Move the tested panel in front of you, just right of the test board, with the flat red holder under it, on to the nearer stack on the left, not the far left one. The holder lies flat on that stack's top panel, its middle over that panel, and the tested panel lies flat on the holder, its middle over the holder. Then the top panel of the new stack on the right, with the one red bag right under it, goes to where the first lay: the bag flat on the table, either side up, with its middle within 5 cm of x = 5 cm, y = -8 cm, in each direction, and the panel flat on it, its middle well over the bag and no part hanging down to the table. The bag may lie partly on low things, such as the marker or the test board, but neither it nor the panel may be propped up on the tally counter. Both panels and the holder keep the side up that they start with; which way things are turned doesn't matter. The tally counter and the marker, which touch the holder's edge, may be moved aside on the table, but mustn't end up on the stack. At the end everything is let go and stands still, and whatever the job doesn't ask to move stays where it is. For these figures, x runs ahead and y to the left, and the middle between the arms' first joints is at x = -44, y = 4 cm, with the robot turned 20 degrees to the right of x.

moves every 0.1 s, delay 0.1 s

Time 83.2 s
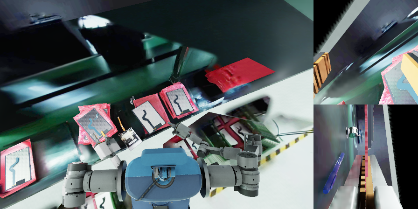C561 R518785371415494552507400499000 L407747340439484578549570552058

R479513487498489497500
R485511490498492496500
R492507495499495497500
R497502499
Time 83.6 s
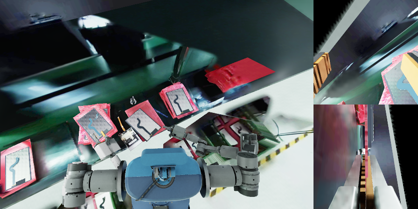C561 R510790366408499539502400503000 L407747340439484578549570552058

hold
hold
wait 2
R500505500498500501500
R500511499496500502500
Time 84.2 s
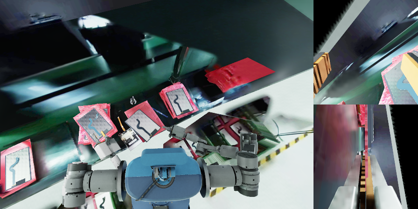C561 R509791366407499538502400504000 L407747340439484578549570552058

R499512499496500502500
R500512500496500501500
R500510500
R500508500
